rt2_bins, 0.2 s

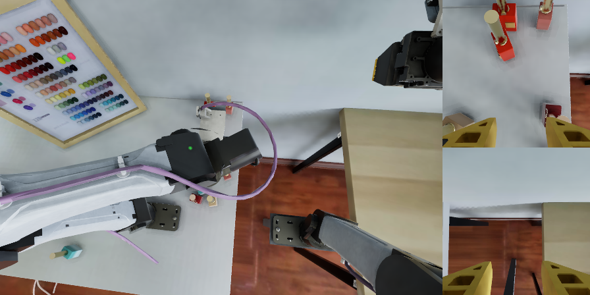R 281 -274 311, 48 1 -88, 1 -100 -1, 34. L 200 47 118, 59 8 -81, 5 -100 -6, 34. Camera 29 -21 606, 31 9 -95, 10 -99 -6

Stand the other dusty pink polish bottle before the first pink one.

0 128 128 128 128 128 128 161 110 120 128 128 134 124 161
